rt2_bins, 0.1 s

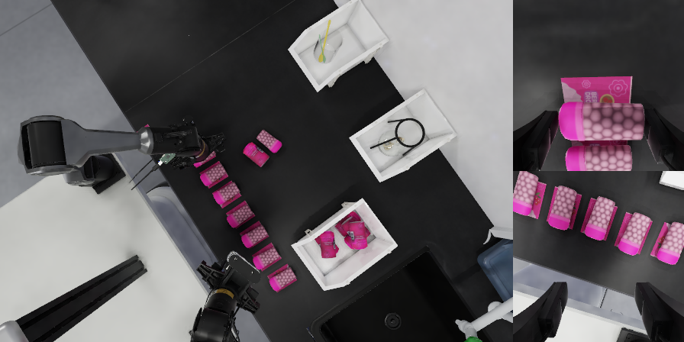R 179 -154 148, 19 10 -98, 32 -95 -3, 60. L 271 156 26, -2 -2 -100, 100 -8 -1, 73. Camera 336 -26 935, 4 6 -100, 82 -57 0

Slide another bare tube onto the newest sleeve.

0 128 128 128 128 128 128 101 128 128 128 128 127 128 92
